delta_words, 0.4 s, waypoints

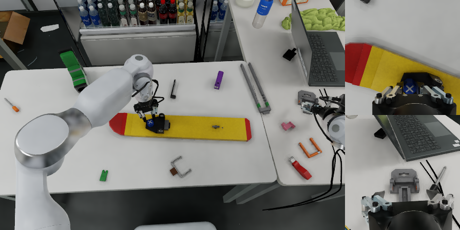R 595 843 494, 18 71 68, 97 0 -26, 90. L -93 858 422, 6 98 -17, 94 0 33, 26. Camera 896, 0 88 47, 100 0 0

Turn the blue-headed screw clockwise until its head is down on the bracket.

R right 0 tipaway 0 L near 2 tipaway 0 open 12
